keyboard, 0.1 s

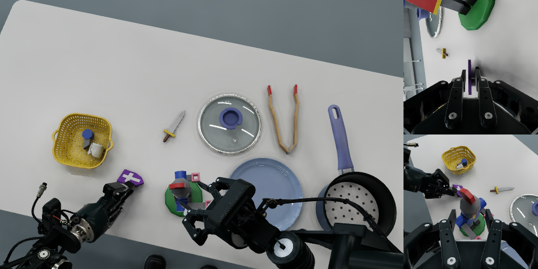R -17 789 98, -58 69 44, 64 4 77, 52. L -183 954 135, 46 63 63, -22 77 -60, 20. Camera 992, 0 96 28, 100 0 0

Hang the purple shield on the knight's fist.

L> d1 f1 w2
